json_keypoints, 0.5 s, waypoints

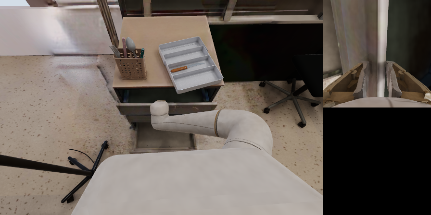R 608 11 637, 64 -3 -77, 77 -4 64, 27. Camera 171 29 1454, 46 -3 -89, -6 -100 0
{"arm": {"points": [531.0, 14.4, 728.8, 589.7, 11.8, 621.6, 625.9, 10.1, 651.8]}}

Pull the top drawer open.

{"arm": {"points": [468.6, 17.0, 736.6, 521.0, 15.0, 627.2, 550.3, 13.7, 647.0]}}
